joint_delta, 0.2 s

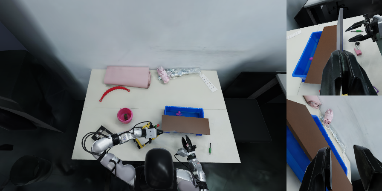R joints 33 -37 -11 -30 -23 -18 -3, 227 -200 174, 96 26 -5, 17 -47 86, 31. L joints -103 78 -94 -34 -74 -5 -13, 232 -40 281, 17 -94 -29, -96 -9 -27, 4. Camera 15 51 1146, 47 3 -88, 4 -100 -1

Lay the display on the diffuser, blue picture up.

R461502532555373427427501 L492491506574383517372496
